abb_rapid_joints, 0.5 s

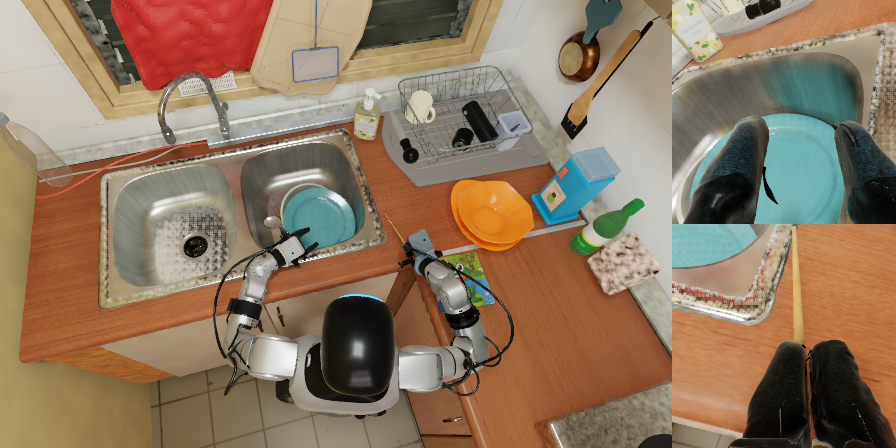R joints -21 -53 2 -28 54 66 2, 337 -149 59, 75 39 -54, 51 -85 10, 6. L joints -11 30 -5 -3 -8 1 -41, 343 108 55, 69 -69 -19, -70 -59 -40, 31. Camera -118 26 1010, 47 2 -88, 7 -100 2
T_ROB_R: MoveAbsJ [-21.5,-52.8,2.4,-27.5,53.6,66.3,1.8], vmax, fine, tool0;
T_ROB_R: g_MoveTo 5.9;
T_ROB_L: MoveAbsJ [-10.8,29.6,-4.8,-2.5,-7.8,1.3,-40.9], vmax, fine, tool0;
T_ROB_L: g_MoveTo 31.4;

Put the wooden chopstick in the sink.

T_ROB_R: MoveAbsJ [-41.3,-53.7,26.4,-16.8,42.1,56.2,23.8], vmax, fine, tool0;
T_ROB_R: g_MoveTo 0.0;
T_ROB_L: MoveAbsJ [-26.2,35.7,-9.7,13.6,-7.9,-12.5,-59.7], vmax, fine, tool0;
T_ROB_L: g_MoveTo 30.1;
